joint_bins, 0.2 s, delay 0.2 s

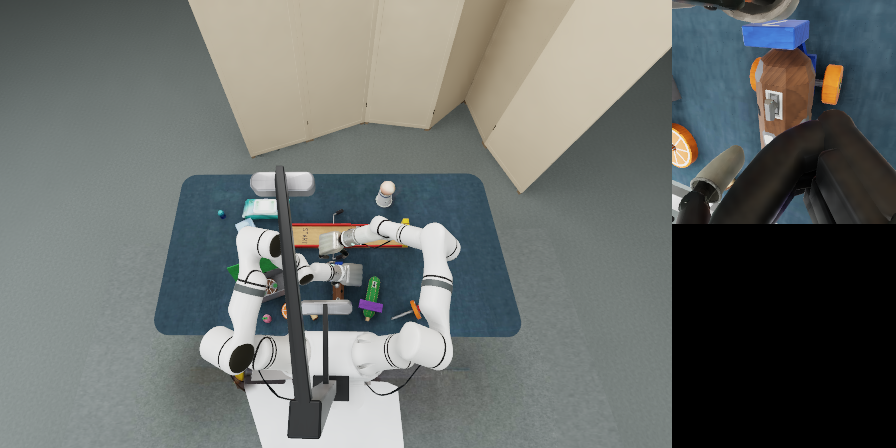R joints 76 -80 19 -72 -6 -24 -104, 361 -15 106, -33 -21 -92, 8 96 -25, 56, tips -20 88 128, -33 140 146, -32 80 87, -42 81 67, -56 83 55. L joints -111 -88 9 -100 38 24 47, 261 -38 80, -7 37 -93, 5 -93 -37, 64, tips -2 84 131, 11 143 147, 18 80 84, 35 78 77, 50 82 63. Camera -43 -29 1260, 43 1 -90, -2 -100 -2

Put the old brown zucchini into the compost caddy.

121 121 129 129 126 131 121 137 128 128 128 128 128 128 128 128 128 128 128 128 128 128 128 135 119 131 133 132 133 131 151 128 128 128 128 128 128 128 128 128 128 128 128 128 128 128
